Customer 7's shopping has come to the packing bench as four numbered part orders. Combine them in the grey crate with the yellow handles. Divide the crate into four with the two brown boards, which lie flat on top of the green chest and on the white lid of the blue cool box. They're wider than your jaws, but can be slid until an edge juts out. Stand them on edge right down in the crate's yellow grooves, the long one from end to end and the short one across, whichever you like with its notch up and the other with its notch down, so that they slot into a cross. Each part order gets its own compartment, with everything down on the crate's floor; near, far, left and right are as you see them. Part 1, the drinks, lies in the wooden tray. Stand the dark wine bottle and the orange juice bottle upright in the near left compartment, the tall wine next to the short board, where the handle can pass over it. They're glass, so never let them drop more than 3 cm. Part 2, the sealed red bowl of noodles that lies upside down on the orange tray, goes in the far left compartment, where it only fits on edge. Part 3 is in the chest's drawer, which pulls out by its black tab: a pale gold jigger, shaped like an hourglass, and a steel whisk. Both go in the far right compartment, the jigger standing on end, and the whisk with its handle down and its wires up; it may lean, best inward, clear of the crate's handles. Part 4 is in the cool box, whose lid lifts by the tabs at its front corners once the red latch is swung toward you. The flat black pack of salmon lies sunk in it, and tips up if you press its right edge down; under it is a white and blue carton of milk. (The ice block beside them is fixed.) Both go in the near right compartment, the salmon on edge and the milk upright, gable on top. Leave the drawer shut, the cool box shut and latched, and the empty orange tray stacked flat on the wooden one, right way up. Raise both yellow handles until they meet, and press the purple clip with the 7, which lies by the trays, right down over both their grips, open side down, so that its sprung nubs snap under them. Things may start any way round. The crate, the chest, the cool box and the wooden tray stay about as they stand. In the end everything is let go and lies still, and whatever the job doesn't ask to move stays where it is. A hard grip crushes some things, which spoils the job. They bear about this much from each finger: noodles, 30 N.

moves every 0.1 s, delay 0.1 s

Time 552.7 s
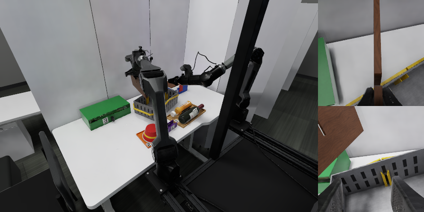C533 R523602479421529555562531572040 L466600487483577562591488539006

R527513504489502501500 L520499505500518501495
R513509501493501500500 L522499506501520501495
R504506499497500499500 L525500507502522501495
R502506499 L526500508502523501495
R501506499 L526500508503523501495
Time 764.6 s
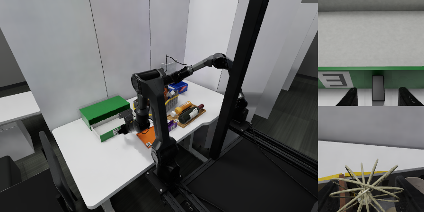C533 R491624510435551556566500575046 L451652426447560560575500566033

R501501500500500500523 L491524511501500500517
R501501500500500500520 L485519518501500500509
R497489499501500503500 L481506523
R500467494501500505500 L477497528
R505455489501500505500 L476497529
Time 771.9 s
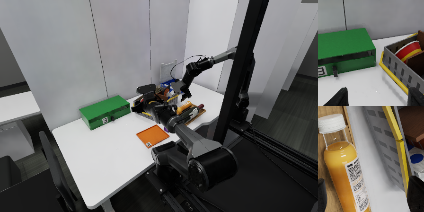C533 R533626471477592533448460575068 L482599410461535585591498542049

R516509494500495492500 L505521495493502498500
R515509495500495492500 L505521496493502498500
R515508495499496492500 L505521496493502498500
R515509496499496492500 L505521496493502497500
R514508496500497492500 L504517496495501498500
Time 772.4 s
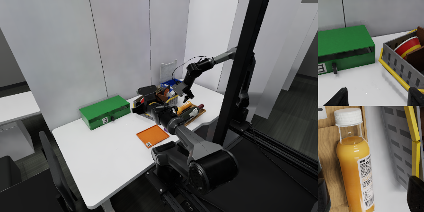C533 R536628469480593530439464571068 L483601410462537585591499541049

R512507498500498494500 L503510498497501498500
R510506499500500495500 L501505499
R509505500500501496500
R508505501500501496500
R508505501500501496500
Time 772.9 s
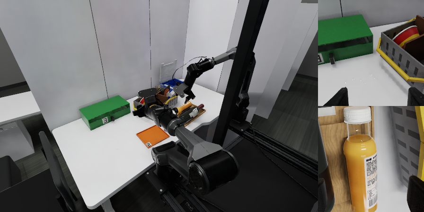C533 R538629468482594529436466569068 L484604409464541584591499540049

R508505501500501497500
R507504501500501497500
R504503501
R502501501
hold
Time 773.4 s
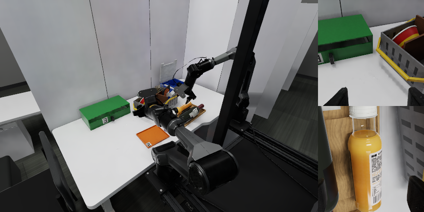C533 R540630468485594529436468570068 L484604409464541584592499540049

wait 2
R496514505499500498500
R493528510499500495500
R492533511498500494500
R489537511498499494500
R488537511498499495500
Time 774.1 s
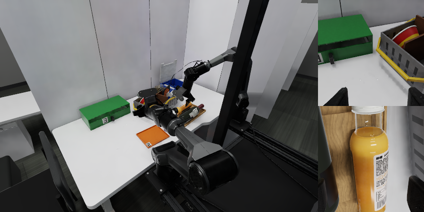C533 R540637471493595529434474570068 L484604409464541584592499540049

R487534511498499496500
R488529509
R490525508499499500500
R491521506
R492518506500499500500
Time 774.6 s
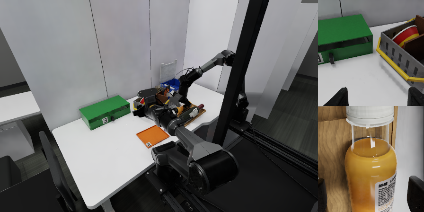C533 R538650474499596526433480571068 L484604409464541584591499540049

R494515506
R496513506
R495511506
R495511505
R496511505
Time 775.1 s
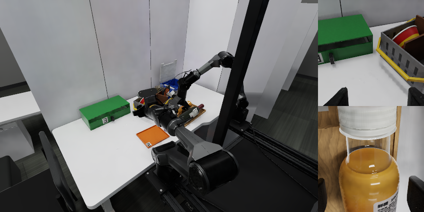C533 R537655476499597526432480571068 L484604409464541584591499540049

R497512504
R497509504
R498506503
R498504503
R498504502
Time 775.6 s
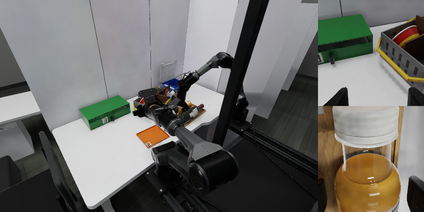C533 R536657476499597526432480570068 L484604409464541584591499540049

R498504502
R498503502
R498503502
R499502501
hold
hold
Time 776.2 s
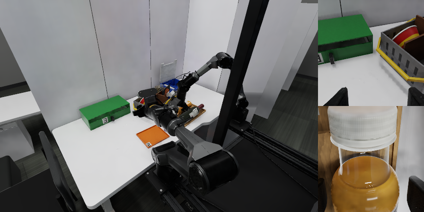C533 R536658477498596527432480570068 L484604409464541584591499540049

hold
R500500500500500500460
R500500500500500500460
R500500500500500500460
R500500500500500500460
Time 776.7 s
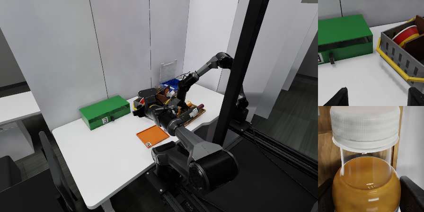C533 R536658477498596527432480570052 L484604409464541584591499540049

R500500500500500500460
R500500500500500500460
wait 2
R500487500
R500475500
R500455497499500502490
R499436494499500506490
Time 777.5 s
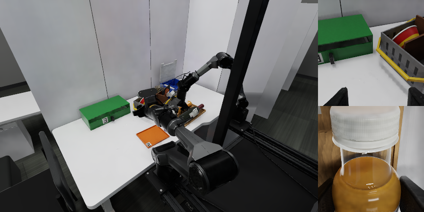C533 R536656477499597526432480570052 L484604409464541584591499540049

R498431488496501514490
R498436482494501520490
R499445477492501524490
R500452474491500525490
R494457475490501526490
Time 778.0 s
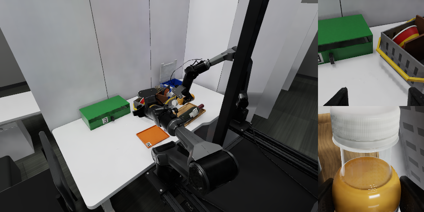C533 R537635472482596520438473574052 L484604409464541584591499540049

R489459475490501527490
R482461476489503528490
R476462477488503528490
R470461479488504528490
R466460481488505528490
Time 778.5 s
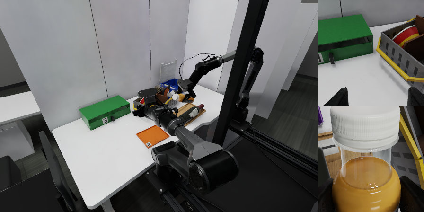C533 R534625464455589509451467581052 L484604409464541584591499540049

R464458484487506528490
R463456486487506529490
R464453489487507529490
R465450492487508529490
R467446495487508529490
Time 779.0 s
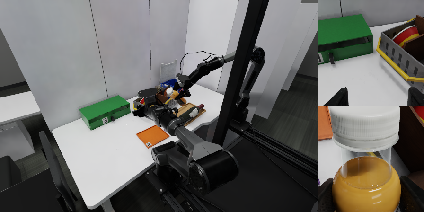C533 R523617459432573501469469590052 L484604409464541584591499540049

R469444497488509529490
R470443501488510530490
R471441505489510530490
R471443508489511529490
R472447510489511528490
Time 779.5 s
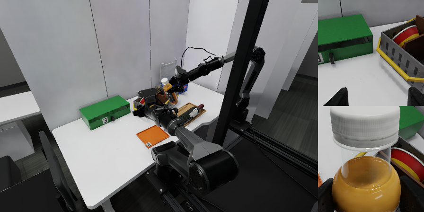C533 R512605459414551502490479597052 L484604409464541584591499540049

R466455515488513526490
R463459517490513524490
R466462515493511521490
R471467514496510519490
R476470512497508516490
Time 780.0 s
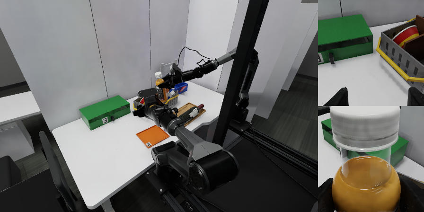C533 R501600465406534511509493599052 L484604409464541584591499540049

R479472511498507515490
R482472509498506514490
R484471508499505513490
R486470507499505513490
R487469506499504512490
